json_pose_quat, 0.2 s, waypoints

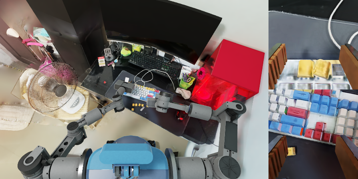R 433 -184 136, 54 -5 -84, -9 -100 0, 39. L 626 16 69, 76 -24 -60, -30 -95 0, 44. Camera 11 -19 1143, 45 -1 -89, 0 -100 1
{"right": {"position": [0.433, -0.184, 0.136], "rotation": [0.011, 0.959, -0.043, 0.280], "gripper": 0.039}, "left": {"position": [0.626, 0.016, 0.069], "rotation": [0.067, 0.885, -0.136, 0.440], "gripper": 0.044}}

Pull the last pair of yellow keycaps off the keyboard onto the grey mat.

{"right": {"gripper": 0.040}, "left": {"position": [0.624, 0.014, 0.068], "rotation": [0.069, 0.885, -0.137, 0.440], "gripper": 0.043}}
